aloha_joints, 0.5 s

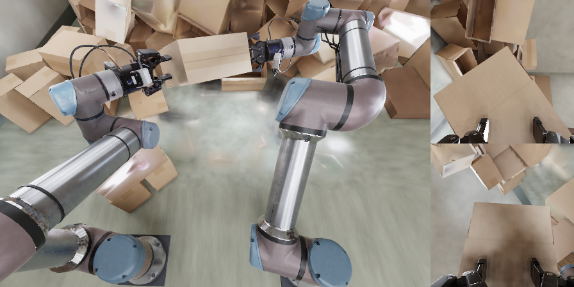R joints 77 -40 40 -3 -25 -229, 676 -53 461, -22 98 -1, -60 -14 -79, 58. L joints 79 -95 127 -194 -122 -260, 533 174 534, 69 -67 -26, 19 -18 97, 59. Camera -6 -6 960, 51 4 -86, 2 -100 -4
[1.385, -1.652, 2.209, -3.393, -2.125, -4.533, 0.67, 1.342, -0.700, 0.698, -0.049, -0.442, -3.992, 0.67]

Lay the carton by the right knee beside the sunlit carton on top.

[1.728, -1.757, 2.317, -3.331, -2.220, -4.785, 0.66, 1.603, -0.850, 0.812, -0.749, -0.429, -3.030, 0.67]
